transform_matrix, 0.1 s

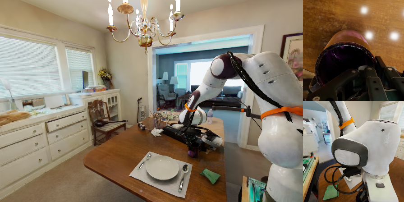R 454 -350 83, 1 -1 -100, 95 32 1, 10. Camera 147 516 627, 60 -77 -21, -79 -61 -1
matrix: -0.316 0.949 0.010 0.454 0.949 0.316 -0.010 -0.350 -0.012 0.006 -1.000 0.083; gripper: 0.010

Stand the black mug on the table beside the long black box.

matrix: -0.312 0.950 0.003 0.451 0.950 0.312 -0.002 -0.344 -0.003 0.002 -1.000 0.080; gripper: 0.000
